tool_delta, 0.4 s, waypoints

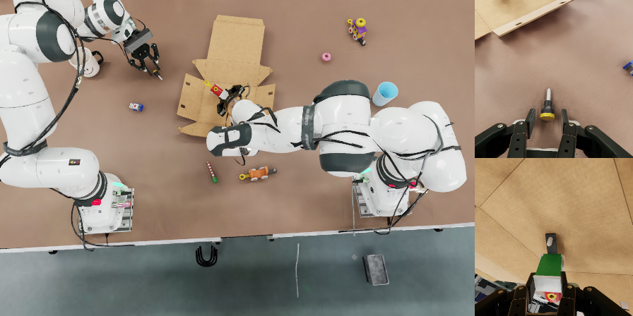R -67 1070 610, -34 66 67, -65 35 -68, 38. L -380 1118 763, 38 83 -41, -74 0 -67, 40. Camera 1139, -1 95 31, 100 1 0

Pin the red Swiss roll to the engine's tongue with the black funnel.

R527513515523504537462 L498499500500500500500
